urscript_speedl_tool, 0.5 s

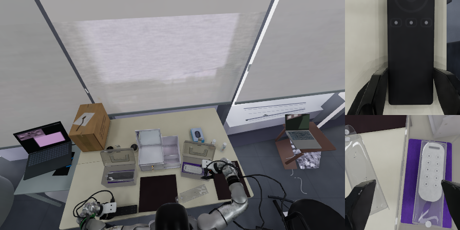R 175 944 354, -66 75 5, 8 0 100, 68. L -352 1057 160, 41 91 5, 12 0 -99, 45. Camera 1071, 0 76 65, 100 0 0

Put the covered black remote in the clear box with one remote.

speedl(in_tool([-0.011, -0.111, 0.058, 0.32, 0.09, -0.29]), a=5) # right
rq_move(23) # right
speedl(in_tool([0.000, 0.000, 0.000, 0.00, 0.00, 0.00]), a=5) # left
rq_move(165) # left
